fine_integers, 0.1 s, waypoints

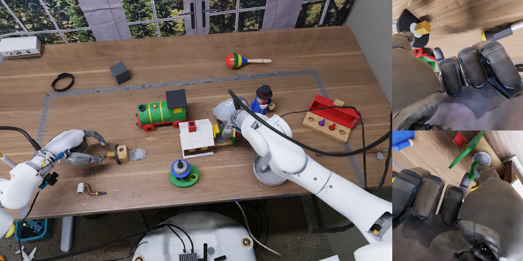R 494 -155 69, 1 -9 -100, -100 0 -1, 9, tips -40 -159 223, -38 -175 223, -17 -148 123, 4 -150 118, 19 -160 112. L 494 229 59, 1 -50 -86, 100 8 -3, 37, tips -71 137 224, -70 184 225, -34 144 125, -13 145 122, 3 153 113. Camera 44 12 879, 50 -9 -86, -17 -98 0
49424,-15496,6909,21839,-21821,1084,907,-3967,-15917,22271,-3794,-17534,22265,-1665,-14845,12281,377,-14981,11772,1896,-16006,11180,49439,22871,5866,18405,20144,-5306,3654,-7053,13657,22432,-7032,18371,22473,-3443,14405,12451,-1268,14488,12191,343,15256,11343

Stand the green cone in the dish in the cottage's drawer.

49524,-15087,6801,21854,-21799,1054,0,-3967,-15913,22272,-3794,-17538,22266,-1665,-14845,12281,377,-14981,11772,1895,-16006,11180,49533,22890,5886,18471,20066,-5362,3796,-7050,13688,22426,-7000,18300,22462,-3443,14405,12451,-1268,14488,12191,339,15268,11332
